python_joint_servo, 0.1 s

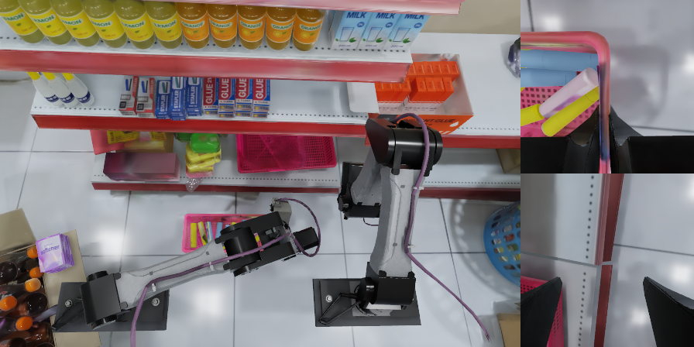R joints -2 149 36 50 35 81, 305 -351 222, 35 -58 -73, -92 -9 -37, 80. L joints -70 182 106 -11 -35 -66, 200 -81 79, 55 15 -82, 0 -98 -19, 5. Camera 9 -3 1184, 35 -5 -94, -2 -100 4
right.servo_j([-0.040, 2.601, 0.635, 0.867, 0.606, 1.415])
right.gripper.move(0.080)
left.servo_j([-1.229, 3.185, 1.856, -0.192, -0.610, -1.158])
left.gripper.move(0.005)

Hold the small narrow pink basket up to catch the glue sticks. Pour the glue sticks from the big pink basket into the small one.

right.servo_j([-0.162, 2.563, 0.576, 0.930, 0.495, 1.232])
left.servo_j([-1.229, 3.175, 1.848, -0.194, -0.630, -1.148])
left.gripper.move(0.000)
